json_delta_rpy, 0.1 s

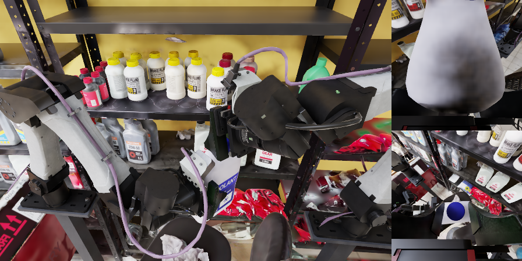R 24 -48 144, 69 64 -35, 66 -75 -6, 55. L 11 -44 3, 73 -67 -11, -68 -73 -5, 59. Camera -381 -48 460, 80 10 -59, 12 -99 -1

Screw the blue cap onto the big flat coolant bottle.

{"right": {"position": {"x": -0.2, "y": 0.4, "z": 2.4}, "rotation": {"roll": 0.3, "pitch": -0.1, "yaw": 1.1}, "grip": 0.73}, "left": {"position": {"x": -0.2, "y": -0.5, "z": 0.0}, "rotation": {"roll": -0.1, "pitch": 0.1, "yaw": -1.0}, "grip": 0.21}}
